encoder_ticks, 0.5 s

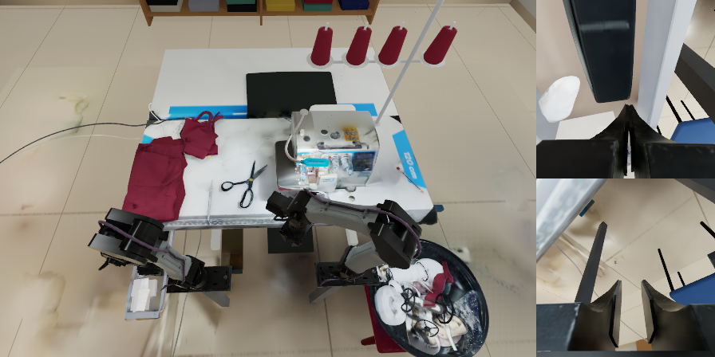R joints 55 82 48 -57 6 95, 109 -62 56, 8 -8 -99, -64 -77 1, 24. L joints 73 97 31 -32 9 73, 43 407 -55, 11 -18 -98, -1 -98 18, 0. Camera -179 42 971, 51 -3 -86, -4 -100 2
2678,2977,2592,1394,2117,3133,24,2878,3157,2401,1688,2153,2882,0

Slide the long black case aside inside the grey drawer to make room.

2678,2977,2592,1394,2117,3133,24,2780,3167,2410,1731,2274,2758,0
